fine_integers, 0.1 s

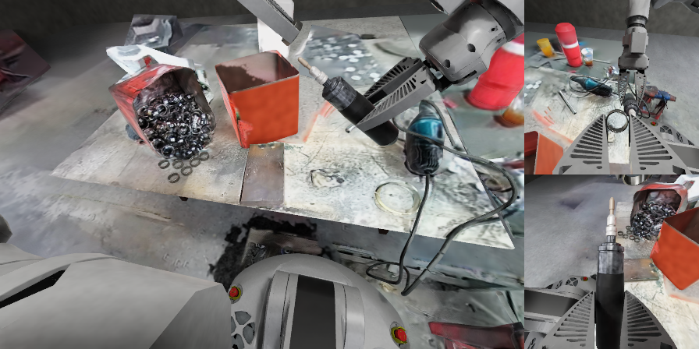R 401 -41 280, -9 65 -75, 99 11 -3, 46. L 425 103 416, 14 -73 -67, -98 -21 3, 37. Base. Head 15 50. Camera 33 39 519, 62 23 -75, 23 -97 -10
40069,-4073,27951,-16863,-18714,-6081,4633,42540,10333,41594,19301,-15351,8311,3710,0,0,0,2636,8689

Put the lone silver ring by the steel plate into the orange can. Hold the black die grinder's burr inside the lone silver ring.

40081,-4075,27951,-16873,-18715,-6108,2918,43490,10494,42118,19918,-14793,8345,2682,-18,1,-2,2635,8689
